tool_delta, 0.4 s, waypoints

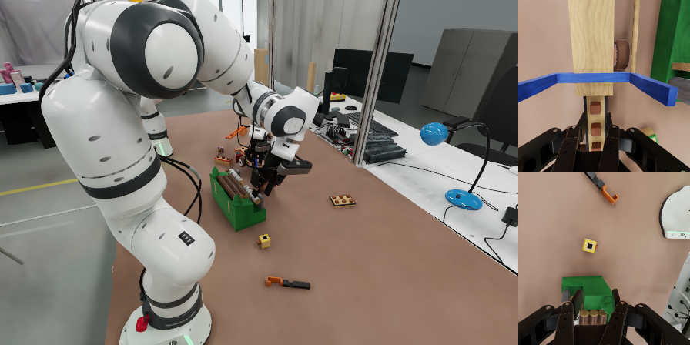R 7 515 693, -37 93 -4, -75 -32 -57, 50. L -11 630 1074, -9 100 4, -85 -5 -52, 32. Camera 716, 0 53 85, 100 0 0

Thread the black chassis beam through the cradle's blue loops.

R500501500500500500499 L509509506501500500468
